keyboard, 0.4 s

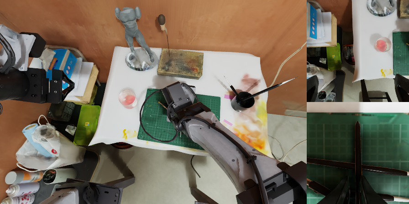R 62 618 198, 5 92 39, 99 2 -17, 16. L -275 337 188, 7 88 47, 99 0 -15, 98. Camera 638, -7 93 36, 100 8 0

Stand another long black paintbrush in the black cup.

-
